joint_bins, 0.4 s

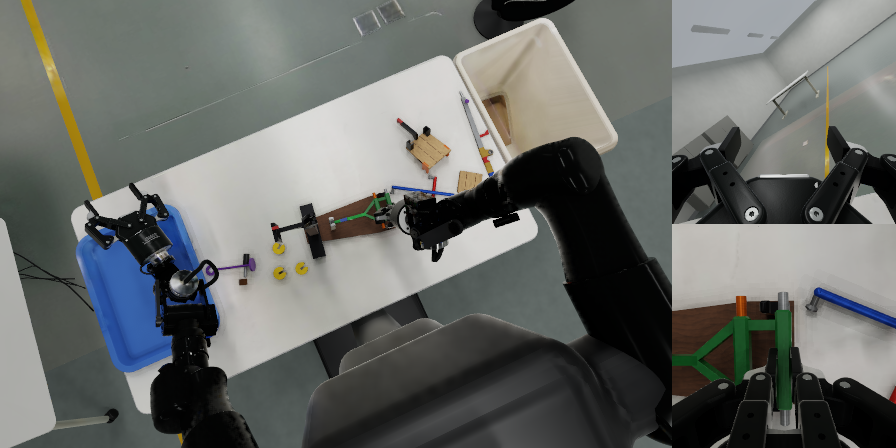R joints 79 -2 -49 86 -8 -25 -25, 326 -136 65, 33 2 -94, -9 -100 -5, 12. L joints -31 9 -54 -22 -11 -32 -37, 539 455 228, 94 30 13, 32 -72 -62, 88. Camera 235 51 926, 11 -4 -99, -33 -94 0

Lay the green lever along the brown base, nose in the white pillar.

120 127 133 121 120 130 124 0 128 128 128 128 128 128 128 255
